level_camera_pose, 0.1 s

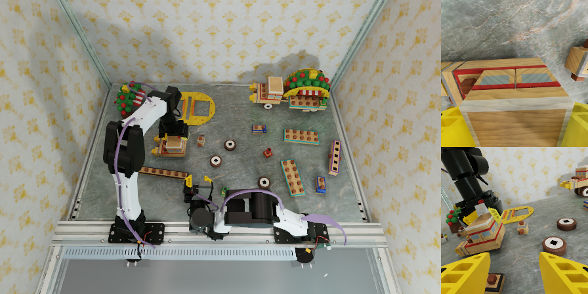R -78 851 345, -4 -1 100, 97 25 4, 50. L -182 884 546, 9 100 -1, 100 -9 -4, 63. Camera 954, 1 87 49, 100 -1 0
R480713336496499600597525504050 L455721387509600499600491496063

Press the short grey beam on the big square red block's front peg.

L451724388502600499600498495022
